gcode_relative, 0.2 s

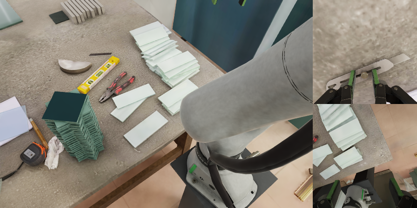R 298 -587 322, 2 15 -99, -44 -89 -15, 91. L 746 296 19, 0 0 -100, -37 -93 0, 35. Camera -122 -1 710, 48 -35 -80, -59 -81 1

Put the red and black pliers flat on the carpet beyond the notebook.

T2 G91 G1 X-0.4 Y0.2 Z1.8 A0.0 B0.0 C0.0 S34.8
